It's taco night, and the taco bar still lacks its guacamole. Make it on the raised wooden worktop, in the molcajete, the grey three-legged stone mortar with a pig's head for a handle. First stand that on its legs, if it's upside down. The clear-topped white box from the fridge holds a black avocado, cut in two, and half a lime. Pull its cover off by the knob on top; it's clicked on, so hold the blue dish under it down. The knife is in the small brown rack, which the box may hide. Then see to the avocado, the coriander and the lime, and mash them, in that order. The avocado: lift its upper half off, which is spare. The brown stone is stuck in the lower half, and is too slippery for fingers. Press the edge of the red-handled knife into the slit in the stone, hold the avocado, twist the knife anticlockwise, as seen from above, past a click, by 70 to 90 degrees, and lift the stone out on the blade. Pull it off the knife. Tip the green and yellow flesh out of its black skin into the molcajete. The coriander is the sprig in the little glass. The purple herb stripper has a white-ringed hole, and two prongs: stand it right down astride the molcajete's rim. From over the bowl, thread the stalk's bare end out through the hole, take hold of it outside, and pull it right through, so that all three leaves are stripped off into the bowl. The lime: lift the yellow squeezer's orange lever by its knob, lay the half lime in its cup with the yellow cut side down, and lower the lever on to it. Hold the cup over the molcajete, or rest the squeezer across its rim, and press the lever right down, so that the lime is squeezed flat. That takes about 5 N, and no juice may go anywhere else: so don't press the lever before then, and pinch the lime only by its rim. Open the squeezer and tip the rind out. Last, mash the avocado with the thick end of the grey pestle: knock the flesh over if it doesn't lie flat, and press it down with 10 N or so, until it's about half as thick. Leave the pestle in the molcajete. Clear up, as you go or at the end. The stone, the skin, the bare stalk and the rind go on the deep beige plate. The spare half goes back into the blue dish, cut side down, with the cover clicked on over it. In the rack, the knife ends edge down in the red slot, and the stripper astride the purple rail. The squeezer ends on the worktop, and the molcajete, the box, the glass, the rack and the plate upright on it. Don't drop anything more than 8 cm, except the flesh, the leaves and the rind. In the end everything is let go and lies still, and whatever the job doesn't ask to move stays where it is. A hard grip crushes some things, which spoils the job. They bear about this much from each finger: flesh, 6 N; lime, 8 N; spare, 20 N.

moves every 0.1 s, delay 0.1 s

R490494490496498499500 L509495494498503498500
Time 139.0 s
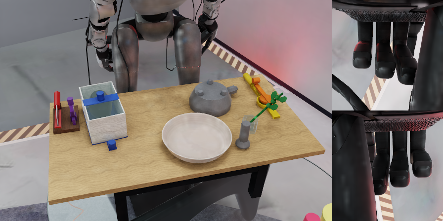C538 R459689574585546527447575539106e450605520 L528683588467580449459440432105e539594549

R480488480492495497500 L519490488496506495500
R477487469489493495500 L526488480494508493500
R489494474491495495500 L520495480495506495500
R490492474491496495500 L521495480494506495500
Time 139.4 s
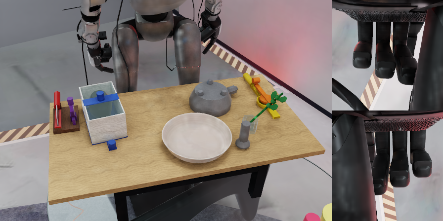C538 R450684567584546529446580528106e442596523 L534679585468580449451440437105e539585553

R484488474490495495500 L524491481494507494500
R480484469488494494500 L529487480494508492500
R486491474490496496500 L523492482495506493500
R487490473490495496500 L524493480494506493500
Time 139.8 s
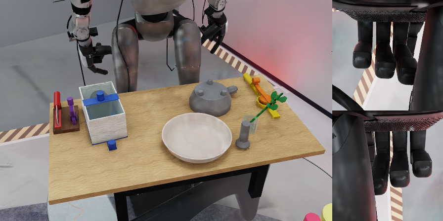C538 R444679560584545529449584517106e437589522 L540675581469579447443440444105e539578555

R484487471489494496500 L526490480494507493500
R481483466487493494500 L531486477493509491500
R487490473489496495500 L524491481495507493500
R488490472489495495500 L525491480494507493500
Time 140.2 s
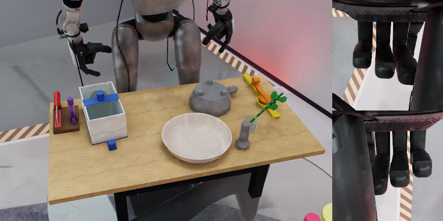C538 R439675551585544529453588504106e433583521 L547670577471579445435442451105e540573556

R485487470488494496500 L528489479494508492500
R481482466487492495500 L532485477493509491500
R482482461485492495500 L533484474493510490500
R483482460484492494500 L534484473493511490500
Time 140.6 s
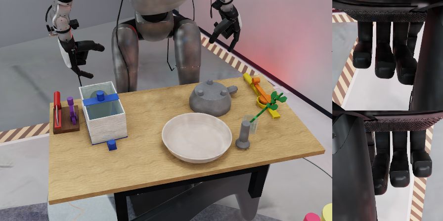C538 R434670544585543531457590492106e431579519 L553666572473578444429445457105e540569556

R484482462485493495500 L533484472493511490500
R484482463485492495500 L534483471492511489500
R484480461485492495500 L534482471492511489500
R485481464486492496500 L533483472493510489500
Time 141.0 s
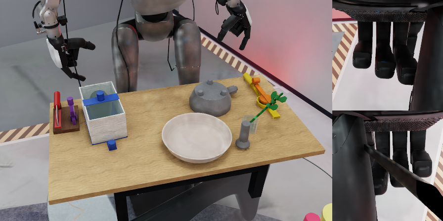C538 R428663531585542531466590473106e429576516 L563660566475577441419451470105e540563556

R487481462485492496500 L533482471493510489500
R488480461484492495500 L534480469492510489500
R489481462485492496500 L532481471493510489500
R489480462484492496500 L533480469493511489500
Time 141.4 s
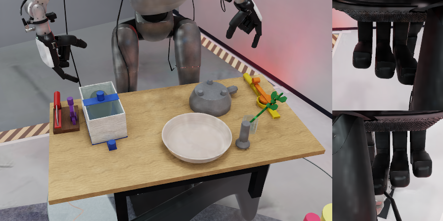C538 R425656521585542533474586457106e427575514 L571654559478576439412458480105e540559555

R492479458483491495500 L533479468493511488500
R492481462484493496500 L531480470493510489500
R494478457483491496500 L534477466492511487500
R495475452480490495500 L537473463492513486500
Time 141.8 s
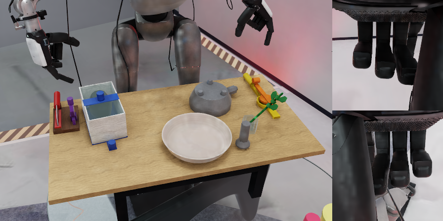C538 R423650512585541534483582445106e426576512 L578649553479575437407465489105e541557555

R498472446478488494500 L541468458491514484500
R499471446476488495500 L541466455491515483500
R503473454479487497500 L537467457491514484500
R506476460480486498500 L534468458492513485500
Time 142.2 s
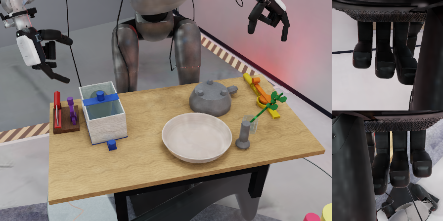C538 R423641496583542536498568427106e425576509 L590640542482573434402481506105e542555554

R508482469484488499500 L528473465493510487500
R510484468483486500492 L522477463494512487500
R512485467482484500492 L516480459495515487500
R514487465481482500460 L501491458497518489500
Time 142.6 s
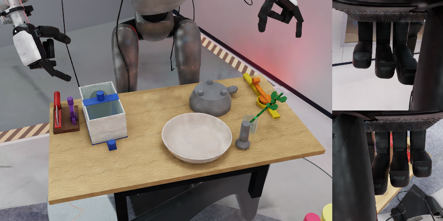C538 R426636490578546542509559420103e424573508 L595635535483572433402491516105e542554554

R514489468481483500460 L487501458498519492500
R511491474485487500483 L484504466499516495500
R512492474484486500496 L480507469500515496461
R514493472484485500495 L478508467500516495461
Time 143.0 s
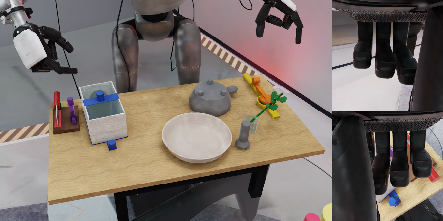C538 R430633483571552548523547415058e423571506 L591636526476574437406497533096e542555554

R513493474485487500500 L482507470499514495484
R515494473485487500500 L480508468499515495496
R516494472483485500500 L478509468499516495494
R514494476485487500500 L481507471499514496500
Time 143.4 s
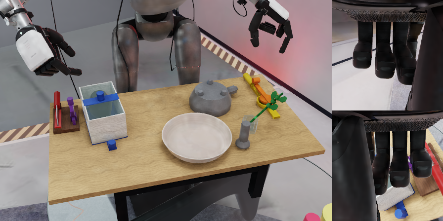C538 R434632477562559552537536414054e423572504 L582642519468577445412498548062e542558555

R516495474484486499500e500511500 L480507469499515496500
R519495471483485499500e500514499 L477508467500516496500
R516495473485487499500 L480506469499515496500
R516496476486487500500 L479506468499515495500
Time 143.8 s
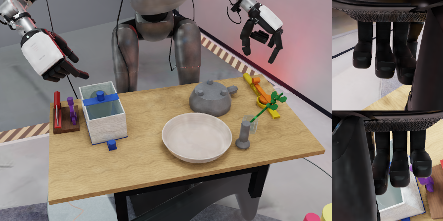C538 R440633471554565553550526418054e423575503 L574646514461579453420497560062e542561556

R519497472483486500500 L477508466499516495500
R518496474484487500500 L480506468498514496500
R518497475484486500500 L480505469498514496500
R519498475485487499500 L480505470498514496500
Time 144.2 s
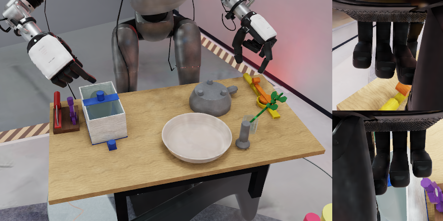C538 R444634467547571553560518422054e422579502 L567651508458582461429497571062e542566556

R520498474485487499500 L479505468498514496500
R514495480488491499500 L486500475498510497500
R512496482489492499500 L489498476497509497500
R512496481489493499500 L490498476497508498500
